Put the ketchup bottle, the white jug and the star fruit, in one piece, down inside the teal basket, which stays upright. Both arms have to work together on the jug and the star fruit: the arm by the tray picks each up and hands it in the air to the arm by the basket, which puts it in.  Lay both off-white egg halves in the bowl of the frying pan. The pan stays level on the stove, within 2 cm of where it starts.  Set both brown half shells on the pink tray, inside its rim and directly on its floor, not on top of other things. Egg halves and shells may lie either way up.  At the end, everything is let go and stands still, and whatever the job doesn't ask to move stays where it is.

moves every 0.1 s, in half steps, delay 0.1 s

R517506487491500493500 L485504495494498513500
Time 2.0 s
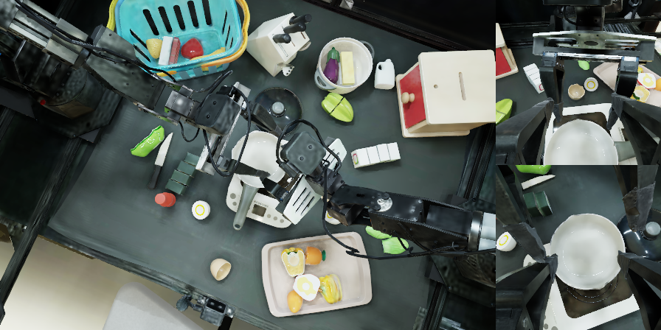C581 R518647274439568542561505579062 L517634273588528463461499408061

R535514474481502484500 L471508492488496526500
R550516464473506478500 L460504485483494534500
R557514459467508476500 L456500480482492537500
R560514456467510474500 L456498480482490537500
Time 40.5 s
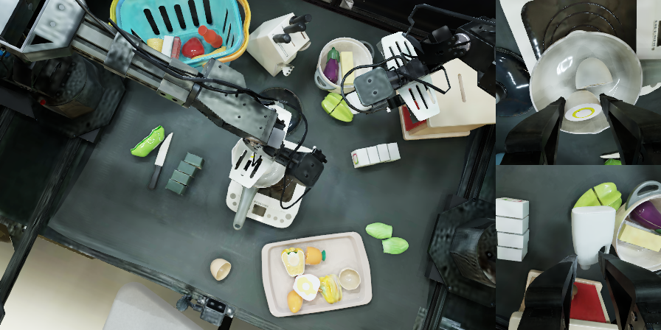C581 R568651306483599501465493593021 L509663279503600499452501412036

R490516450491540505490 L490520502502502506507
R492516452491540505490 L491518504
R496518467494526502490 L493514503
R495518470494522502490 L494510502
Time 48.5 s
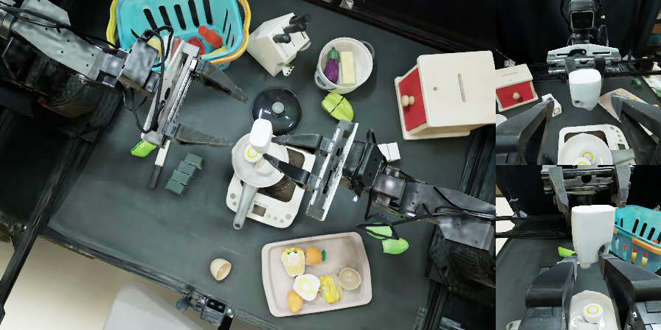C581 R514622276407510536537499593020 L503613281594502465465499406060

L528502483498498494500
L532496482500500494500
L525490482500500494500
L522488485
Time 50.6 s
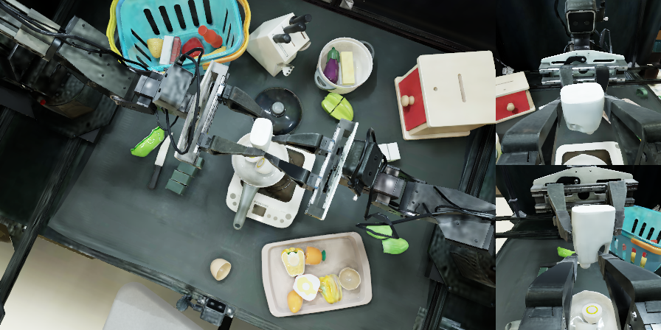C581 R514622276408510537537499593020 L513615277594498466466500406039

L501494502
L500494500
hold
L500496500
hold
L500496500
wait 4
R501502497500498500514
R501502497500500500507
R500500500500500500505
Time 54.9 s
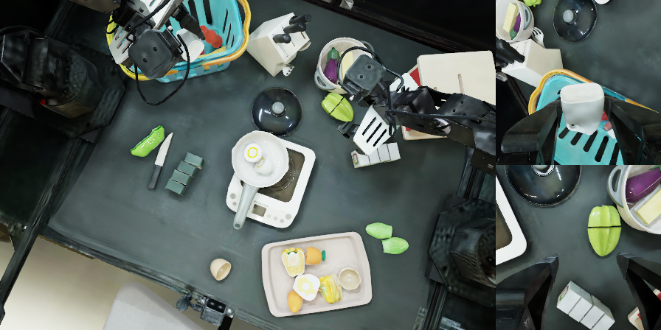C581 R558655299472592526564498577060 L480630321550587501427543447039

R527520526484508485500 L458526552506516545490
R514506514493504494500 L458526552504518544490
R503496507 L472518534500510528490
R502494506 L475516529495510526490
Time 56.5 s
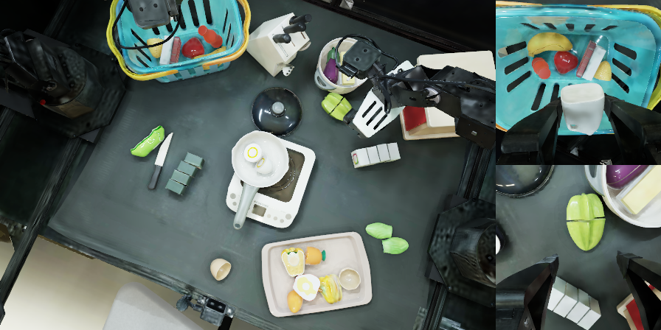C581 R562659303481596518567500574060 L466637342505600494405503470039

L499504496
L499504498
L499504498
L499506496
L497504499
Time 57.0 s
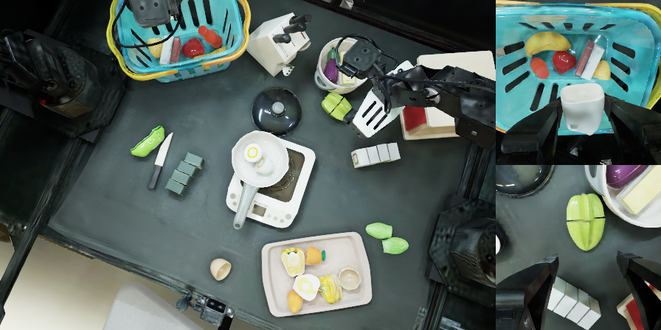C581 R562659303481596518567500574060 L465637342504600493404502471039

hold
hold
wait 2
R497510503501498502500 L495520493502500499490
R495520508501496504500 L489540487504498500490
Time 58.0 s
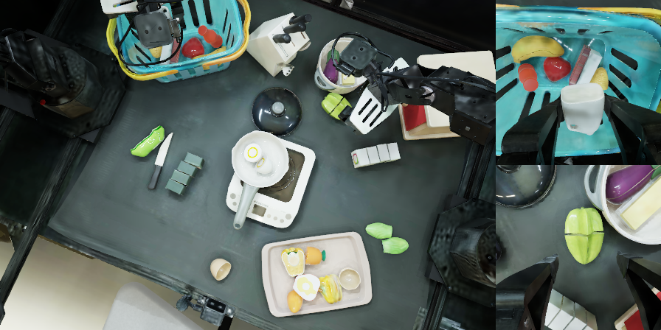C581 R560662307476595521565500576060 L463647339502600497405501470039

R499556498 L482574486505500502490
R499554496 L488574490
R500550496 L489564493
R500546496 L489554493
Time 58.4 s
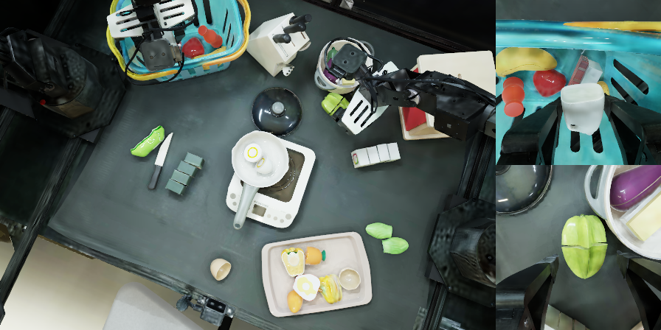C581 R558669308476595521565500576060 L462659337502600499405502470039

R502534493 L489534493
R503522490 L492520495
R505516490 L489512493501500504514
R505514490 L489510493501500504510
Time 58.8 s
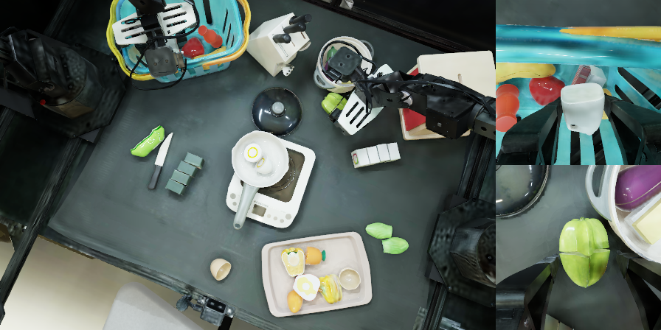C581 R558672309476595521565500576060 L462663337502600500405502470040

R505516490 L489508493500500504507
R505516490 L489508493
R505512490 L492506497
R503508492 L495504498
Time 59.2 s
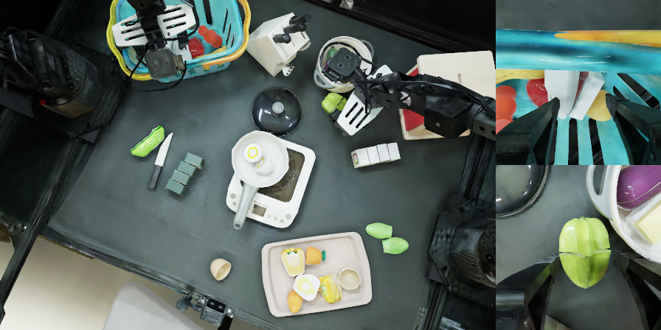C581 R558673308477595520565500576060 L461664337501600500405501470048

R502506493 L497476497
R500502496 L497450499
R499502498500500500460 L503424503
R499500498500500500460 L510412505
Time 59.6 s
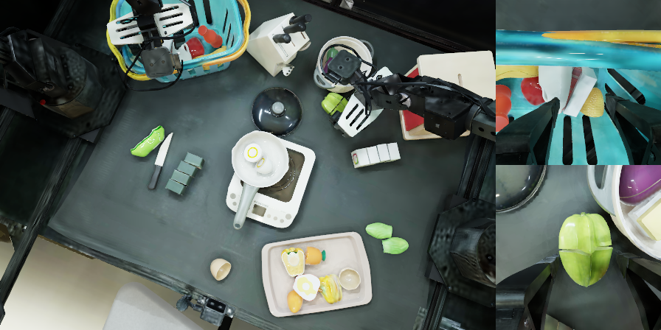C581 R559674308477595519565500576053 L459660336498600499405498470048

R502482495500500500460 L510408505
R507466491500500500460 L508406505
R509446490500500500460 L508410503
R510432492501500502460 L508414503
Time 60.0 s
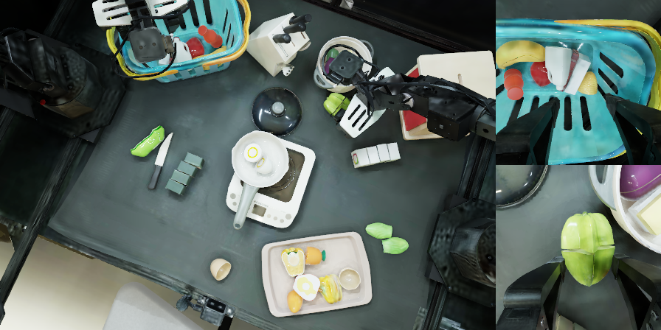C581 R560671307478596518565500576043 L459646336498600499405498470048

R507444495 L508442503
R501456504 L508468503
R499466509 L510484503502500495500
R498468511 L510486503502500495500
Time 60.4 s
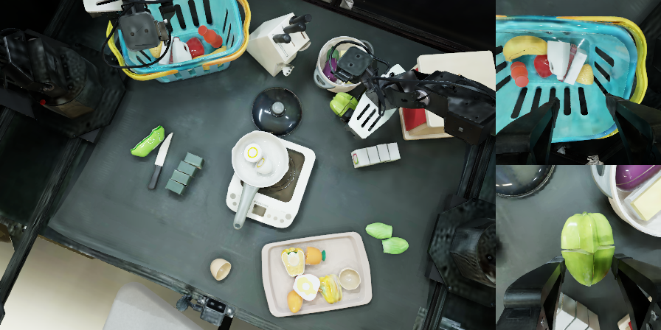C581 R561665304478596517564501577043 L459639336498600499405498470048

R497466514 L507490502
R494470513 L505494502
R495474515505502502490
R495480515
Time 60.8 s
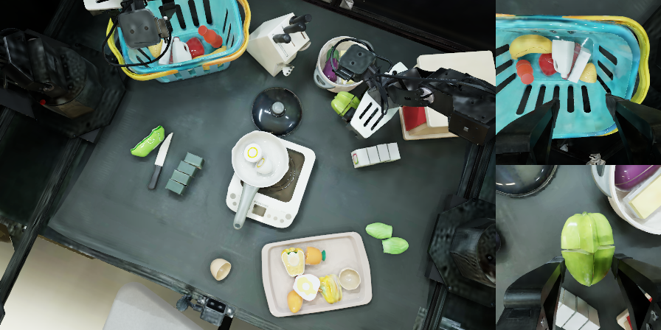C581 R561663304478596517564501577043 L460637337500600500405500470048

R497480514505502502490
R494480513506502504490
R494480513504502505490
R497488510
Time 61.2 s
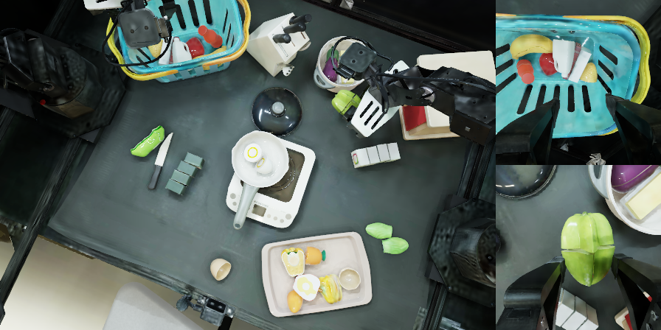C581 R561661305478596518564500577043 L461637337500600500405500470048

R498492507
R500496504
hold
hold
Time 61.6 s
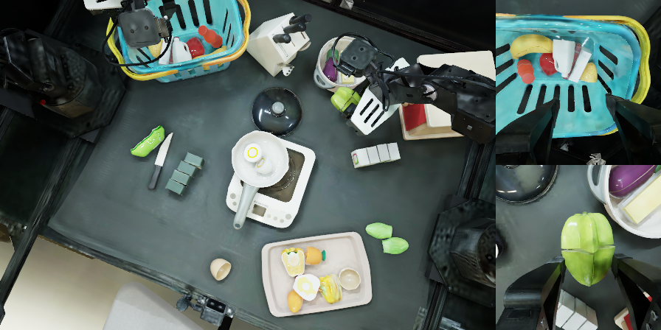C581 R560660306477596519565500576043 L461637337500600500405500470048

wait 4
R489490493508498505490 L510496486502492489513
R478482487514496510490 L521490471504486477513
R467478476519494516490 L529484457505482468508
R461478466522490517490 L530486450502482467500
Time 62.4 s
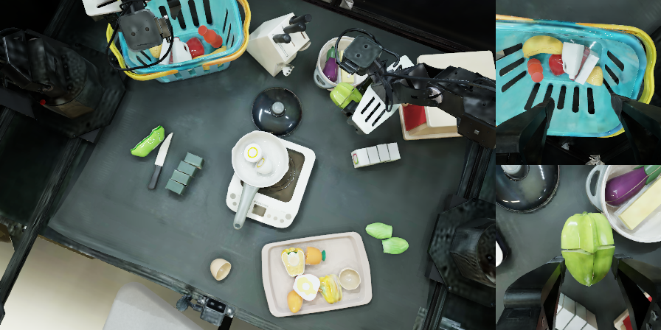C581 R558657306472593525564499576043 L463635334510599502407510464060

R461478464522490519490 L531486452497482465500
R460478462520490520490 L531488452495482464500
R461478464519492521490 L532488454491482465500
R461480464519492521490 L531488452489482466500
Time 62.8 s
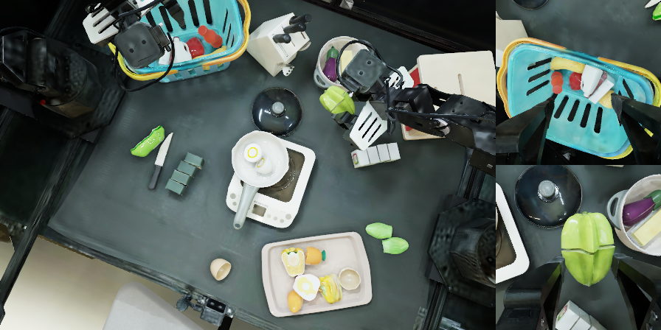C581 R551651302459584536561496579043 L470631325532595503417530452061

R461480464519490523490 L532488454485482465500
R461480464519490523490 L532488454483484466500
R461482466517490523490 L532488456481486467500
R461480464516488524490 L532488454479488467500
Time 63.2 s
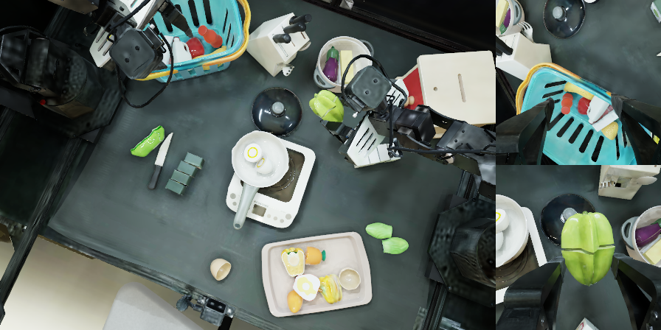C581 R544645297445571544559495581043 L476627317552585499432541440061

R461482464516488524490 L532486454477488468500
R461482464514488525490 L532488454473488469500
R461482464514488525490 L532488456472490470500
R462484463514488525490 L530488456472492470500
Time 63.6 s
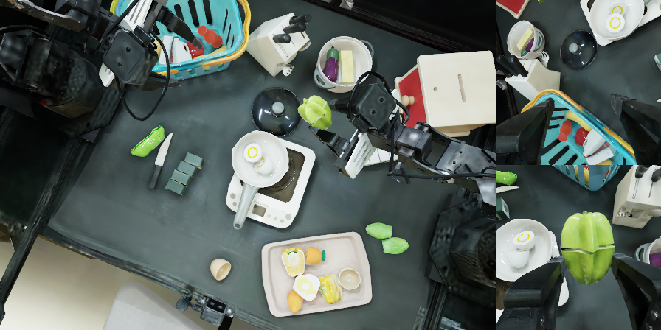C581 R537639293432557547554496584043 L481624308569572491446543428061

R462482463512488525490 L530488456470494471500
R462482463512488525490 L530488454470494471500
R462486463512488525490 L530488456467494474500
R462488461511488524490 L530488454467498474500
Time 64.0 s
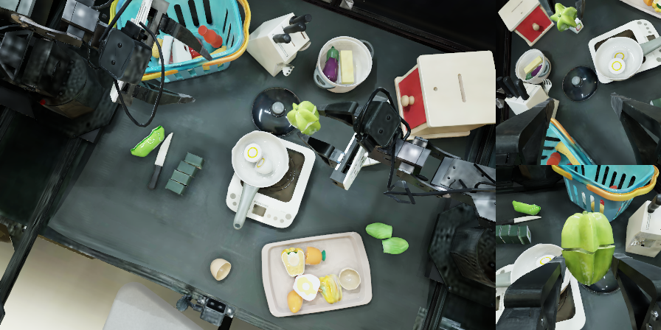C581 R530632289421539547550497587043 L487620301581555482457537417061

R462490461511488524490 L530490456467498476500
R462490461509488524490 L530492454465498477500
R462492463509488524490 L529490453465500477500
R464494462509488524490 L528488455468502478500
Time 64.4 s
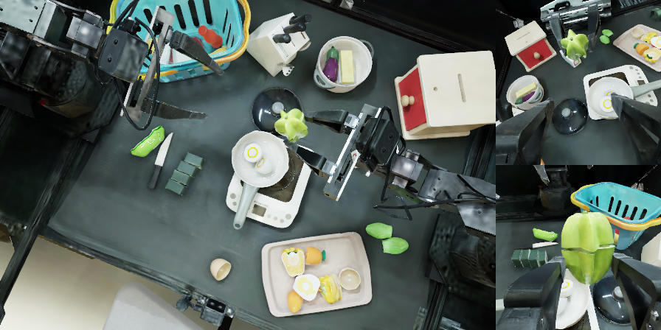C581 R523627284413520545545498589043 L493616293589537474464523410061

R476504471506490515490 L516498470480500486500
R479504472504492511490 L514500475481500488500
R479504474504492511490 L514502475479500491500
R477502474505492513490 L514502475479502491500
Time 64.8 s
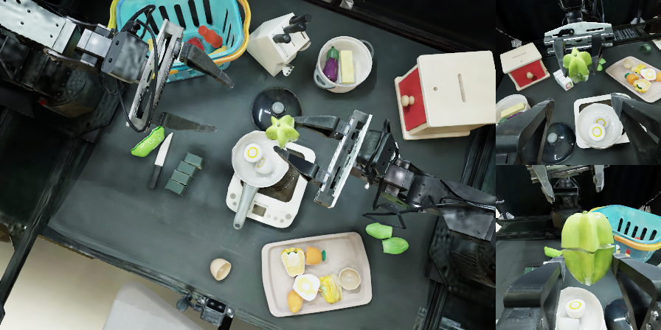C581 R519623281409507542542498591042 L497613287592523468465513407061

R481504477504494509490 L510504481485502493500
R484504480503494507490 L509506484489502493500
R482502481500494506490 L506506483492502495500
R483502483502494506490 L506504483490502495500
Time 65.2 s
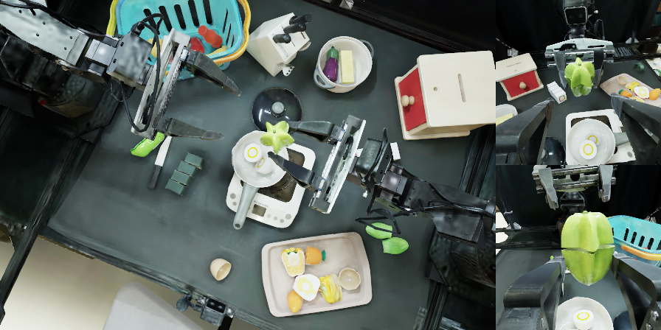C581 R517622279408500540540499592042 L499612284593514466465505406061

R483504483502494506490 L505504485490502495500
R484504480503494507490 L506506487490502495500
R487504482502494506490 L502506489494502496500
R490506485 L500508494
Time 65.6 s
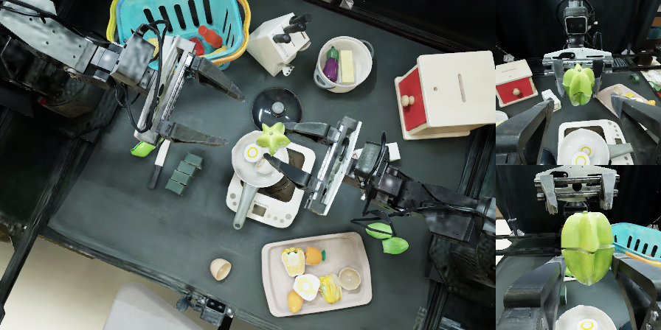C581 R515621278408494538539499592042 L501611282593508465465500406061

R493510488 L497510497
R493512488 L497512499
R494512489 L497512499
R493512488 L497512499
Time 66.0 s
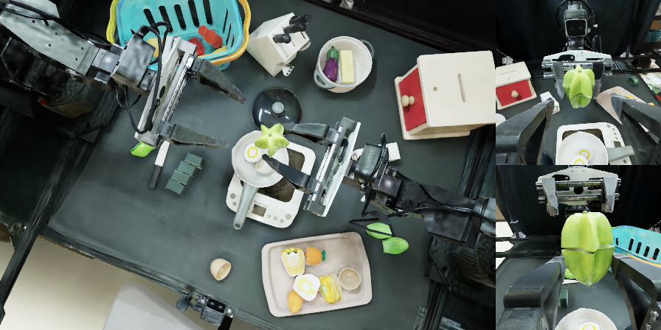C581 R514620277408493538538499592042 L501611281593507464464499407061

R496510491 L497510499
R498506494 L497506499
hold
hold
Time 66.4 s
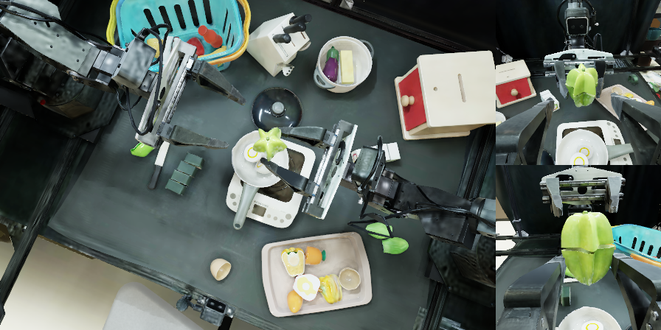C581 R514621276407494537537499593042 L501612281593508464464499407061

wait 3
L516496492
L530494482
L546488476
L552482474
L539484483
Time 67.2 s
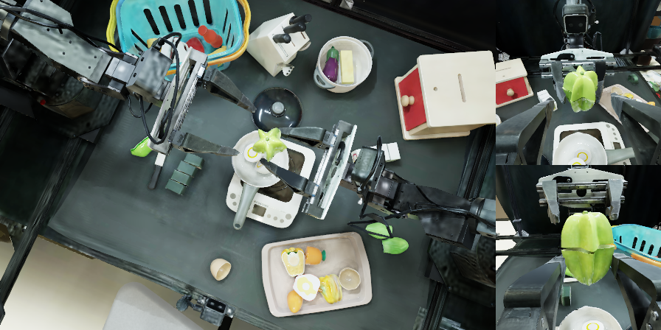C581 R514621276407494537537499593042 L505613278593510464464499407061

L536488487
L536488487
L534488487
L529488491
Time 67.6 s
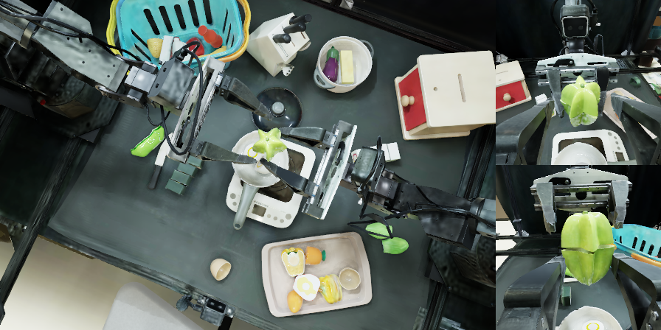C581 R514621276407494537537499593042 L511614275593510464464499407061

L527488492
L525486493
L521486494
L518486497
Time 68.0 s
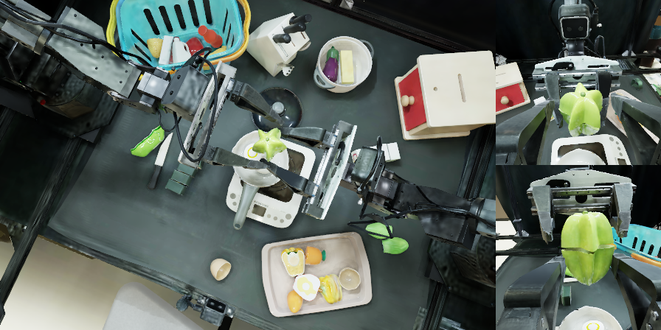C581 R514621276407494536537499593042 L515614274593510464464499407061

L512486498499500496495
L509484501498500494495
L507484502499500496494
L507484502499500496494
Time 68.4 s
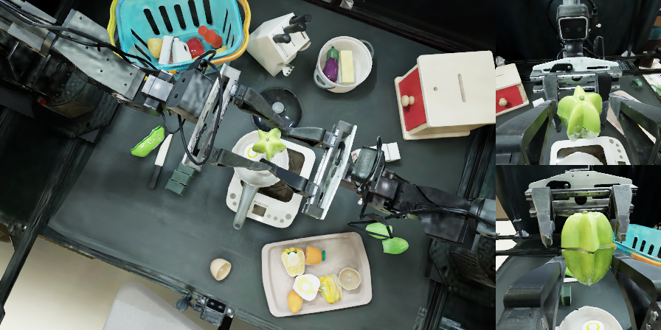C581 R514621276407494536537499593042 L516614273592509463463499407056

L508486503499498496494
L508486503499498496494
L505488502499498498494
L503492503499500498494
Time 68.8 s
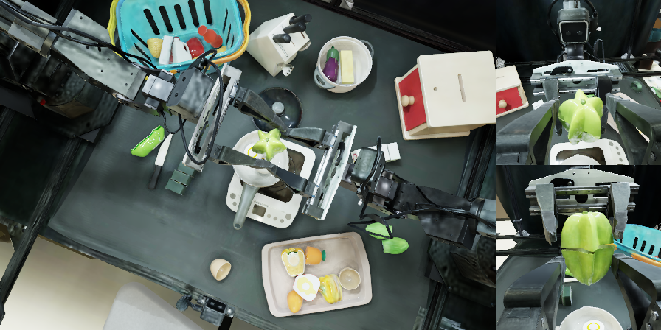C581 R514621276407494536536499593042 L516613273593508463463499407048

L501494502499500498494
L501496502500500500494
L501496502500500500495
L501496502499500498495
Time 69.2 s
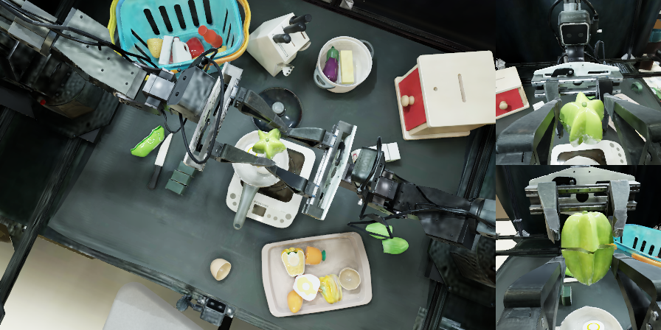C581 R514621276407494536536499593042 L517613273593508463463499407045

L501502502499500498507
L498510501
L499514503
L499514503
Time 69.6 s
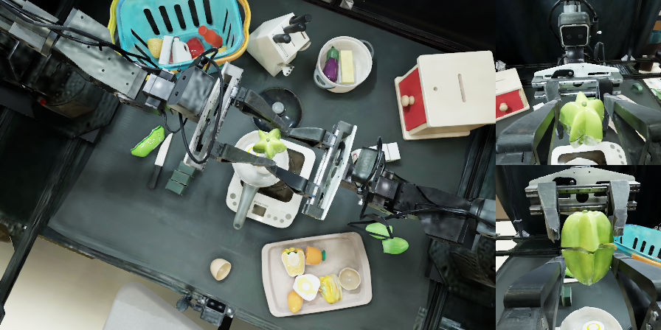C581 R514621276407493536536499593042 L517612273593507463463500407045

L499512503
L498512501
L498514501
L498514501
L498512501
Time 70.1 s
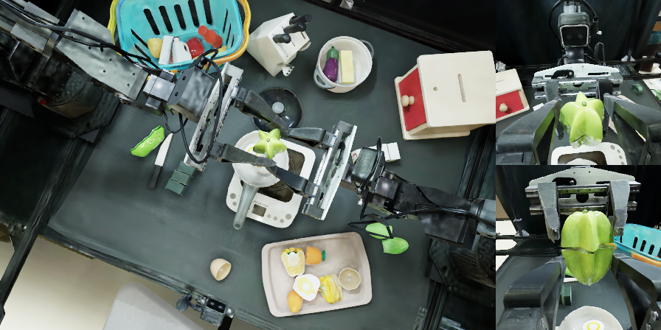C581 R514621276407494536536499593042 L517613273593506463463500407045

L498510501
L498508501
L498508501
L498508501
L500508500
L500504500
L500504500
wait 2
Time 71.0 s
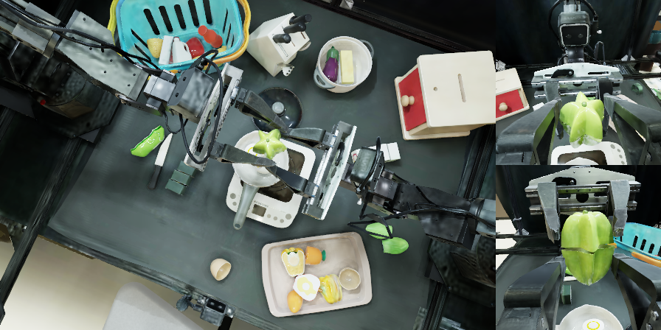C581 R514622276407494536536499593042 L517613273593507463463500407045

R501496502500502500519
R500496500500500500519
R500498500500500500516
L499490498
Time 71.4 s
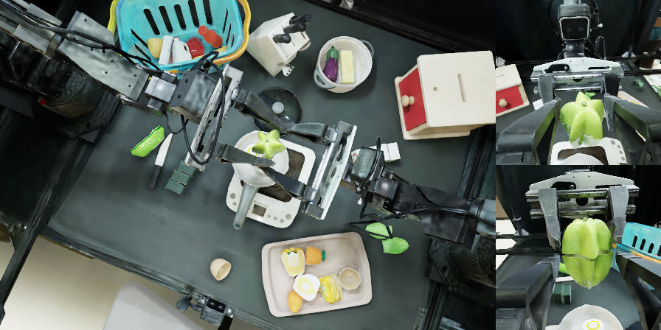C581 R514622276407494537537499593059 L517615273593509463463499407045

L499490498
L499490498
L500492500
R521502492 L500492500
R540502483 L500492500
R554510469496498495500 L483500517510498509500
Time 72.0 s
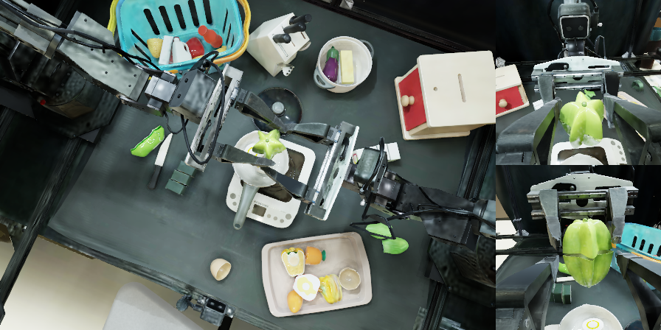C581 R515621275407494537537499593060 L517615273593508463463499407045

R555518460492496490500 L467508538520496518500
R526530451481492479500 L455518556527494526500
R498540449474488471500 L451526563531494531500
R480546448471488464500 L448528565532496533500
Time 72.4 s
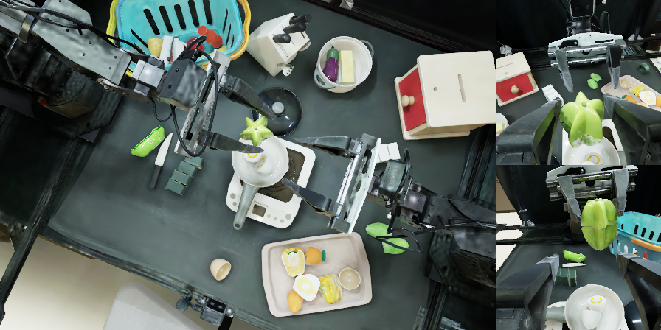C581 R522623269406503534534503594060 L511616280592522467465507407045

R473540450473488463500 L446530566531496535500
R467532453476488464500 L446530566531496537500
R466530451476490464500 L448528565533496537500
R464528451478490464500 L449520564532498533500
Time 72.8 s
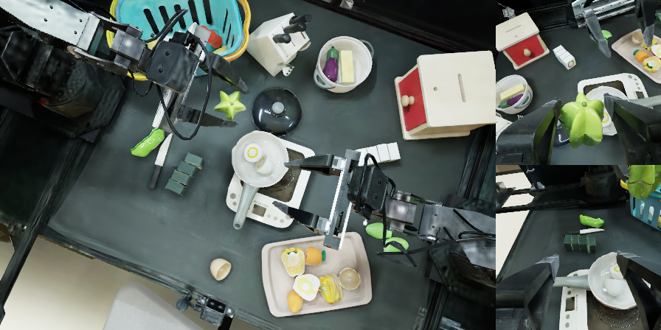C581 R519631261408530526530511595060 L501621291585547475464517408045

R464524450478490464500 L451518563530498534500
R464528451479492461500 L451518563529498536500
R466530451483494460500 L451518563527500537500
R466528449483494460500 L451516563525502538500
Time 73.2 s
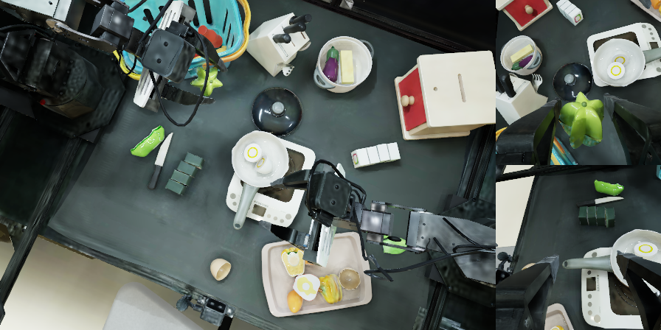C581 R513635254417553516529518594060 L492625302573568487460526412045

R465526447484494457500 L449516564523502538500
R465526447484494457500 L449514562521502539500
R465528447486496458500 L449516562519504540500
R465528447486498458500 L449518562516504541500
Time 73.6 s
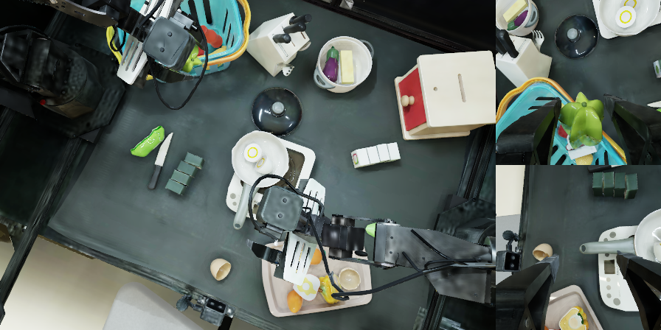C581 R508640245433574508532519593060 L482629314555584497452528417045

R465530447488498457500 L449520562514504542500
R465532447490498457500 L450520560510504543500
R466534449492498456500 L450520560506506543500
R467538448494498457500 L448520560501508542500
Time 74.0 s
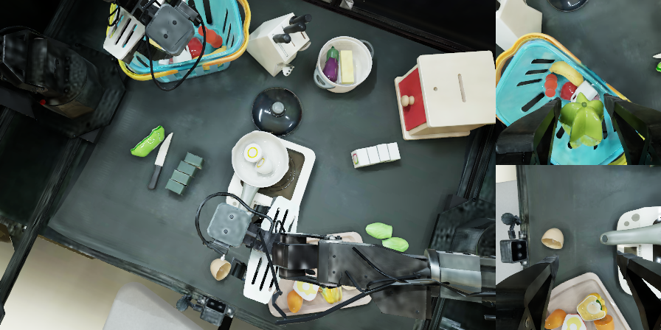C581 R502646237456590502536516592060 L473632325532595504443523421045

R467536448495498459500 L451518557499506541500
R477524462496498474500 L467512538498504529500
R478520465498498477500 L475510529496504523500
R478518470500500477500 L478508526493506522500
